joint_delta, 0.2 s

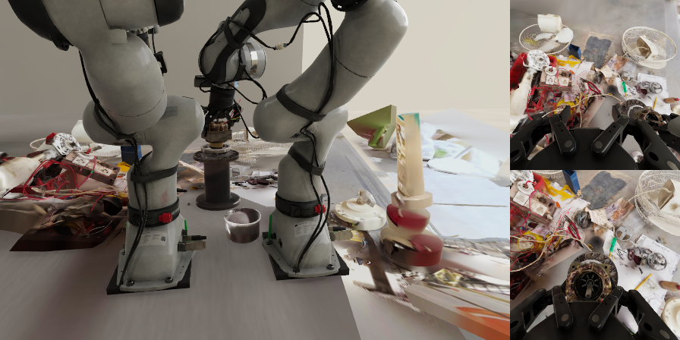R joints 25 -46 9 -170 6 146 5, 323 19 248, 34 15 -93, 41 -91 0, 80. L joints 4 -64 8 -159 3 123 6, 348 238 403, 49 -2 -87, 3 -100 3, 89. Camera -756 40 447, 95 -13 -29, -14 -99 0

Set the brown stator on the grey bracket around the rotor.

R500538503497502537502460
